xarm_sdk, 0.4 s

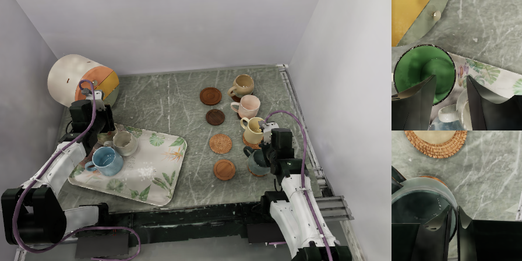R 199 -342 91, 64 -15 -75, 9 -96 26, 6. L 373 298 153, 83 2 -55, 0 -100 -3, 41. Camera -140 -40 909, 50 -2 -87, -7 -100 -2
right.set_servo_cartesian([198.8, -341.7, 90.9, 160.7, -37.1, 17.3])
right.set_gripper_position(52)
left.set_servo_cartesian([373.4, 298.1, 153.3, -176.5, -56.5, -2.9])
left.set_gripper_position(374)

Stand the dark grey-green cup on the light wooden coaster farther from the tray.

right.set_servo_cartesian([197.9, -341.2, 84.9, 160.4, -36.7, 18.3])
right.set_gripper_position(309)
left.set_servo_cartesian([394.2, 296.2, 114.0, -176.8, -56.4, -2.7])
left.set_gripper_position(365)
